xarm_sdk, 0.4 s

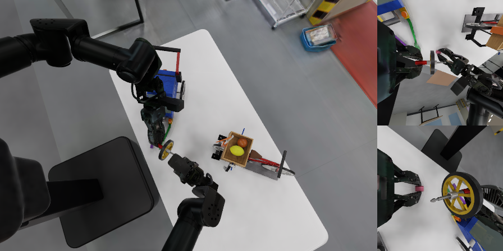R 422 -113 19, -23 44 -87, 88 47 1, 21. L 380 -8 134, -26 -68 -68, -68 -37 63, 16. Camera 449 -166 899, 10 22 -97, 91 -42 0
right.set_servo_cartesian([422.5, -113.1, 19.0, 179.5, -29.7, 118.2])
right.set_gripper_position(194)
left.set_servo_cartesian([380.2, -7.9, 133.8, 137.1, -21.3, -42.6])
left.set_gripper_position(143)

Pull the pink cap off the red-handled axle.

right.set_servo_cartesian([421.2, -112.8, 15.0, 179.8, -30.0, 118.2])
right.set_gripper_position(319)
left.set_servo_cartesian([380.1, -8.0, 134.0, 137.0, -21.3, -42.5])
left.set_gripper_position(0)
